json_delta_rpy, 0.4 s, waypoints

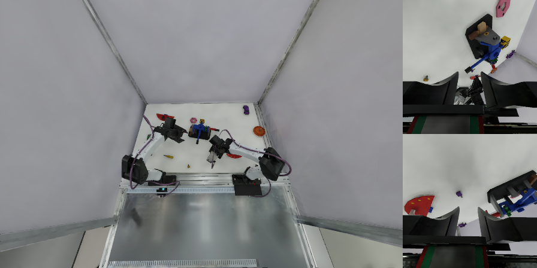R 237 -111 80, 29 17 -94, 50 81 30, 47. L 294 141 154, 42 -29 -86, 73 -46 51, 56. Camera -146 2 970, 49 1 -87, -1 -100 -2

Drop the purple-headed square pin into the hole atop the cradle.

{"right": {"position": {"x": -15.2, "y": -15.2, "z": -18.2}, "rotation": {"roll": -15.2, "pitch": -0.5, "yaw": 9.5}, "grip": 0.54}, "left": {"position": {"x": 0.7, "y": -0.2, "z": 0.5}, "rotation": {"roll": 0.0, "pitch": -0.2, "yaw": -0.3}, "grip": 0.65}}
